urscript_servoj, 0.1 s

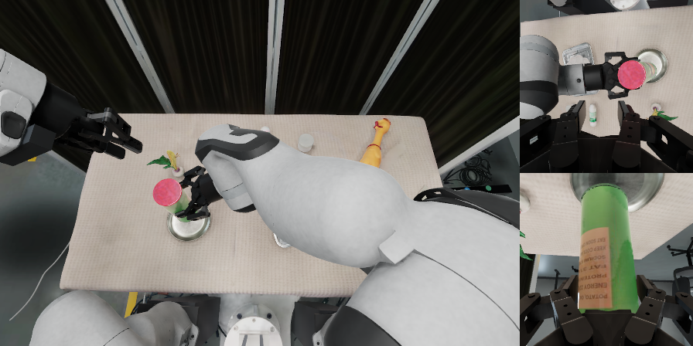R joints 35 12 9 -135 94 135 -5, 328 222 165, -18 82 -55, -98 -22 0, 66. L joints -37 -52 39 -136 3 98 121, 343 255 439, 3 -46 -89, -9 88 -46, 38. Camera 117 -1 893, 39 1 -92, 5 -100 1
servoj([0.6068, 0.2172, 0.1499, -2.3570, 1.6453, 2.3580, -0.0950]) # right
rq_move(57) # right
servoj([-0.6378, -0.9026, 0.6778, -2.3804, 0.0509, 1.7055, 2.1067]) # left
rq_move(142) # left

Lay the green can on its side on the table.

servoj([0.6011, 0.1848, 0.1487, -2.3803, 1.6238, 2.3485, -0.0712]) # right
rq_move(176) # right
